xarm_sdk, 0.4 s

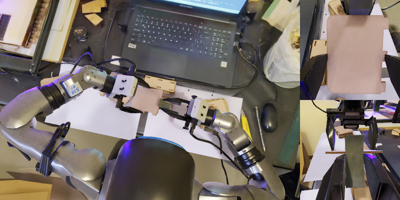R 202 -2 123, 8 99 -10, 100 -8 0, 22. L 208 63 101, -7 -86 -51, -100 7 3, 71. Camera 103 27 761, 16 3 -99, 21 -98 1
right.set_servo_cartesian([201.7, -1.6, 123.0, 178.4, -84.1, 86.7])
right.set_gripper_position(224)
left.set_servo_cartesian([208.3, 63.0, 101.4, 177.0, -59.5, -91.5])
left.set_gripper_position(739)

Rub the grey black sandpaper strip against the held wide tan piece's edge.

right.set_servo_cartesian([206.0, -2.3, 118.0, 184.9, -83.2, 79.6])
right.set_gripper_position(74)
left.set_servo_cartesian([206.5, 62.0, 102.3, 177.1, -60.0, -92.7])
left.set_gripper_position(583)
